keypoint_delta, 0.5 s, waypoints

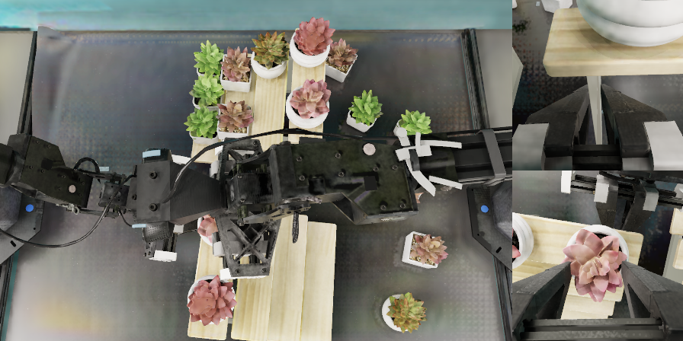R -28 566 109, -32 95 -2, -6 -1 100, 41. L -42 690 137, 92 39 -9, -10 0 -99, 7. Camera 811, 2 96 29, 100 -2 0

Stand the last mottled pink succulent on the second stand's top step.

R499504502503500485499499515 L500500500501501507499501493
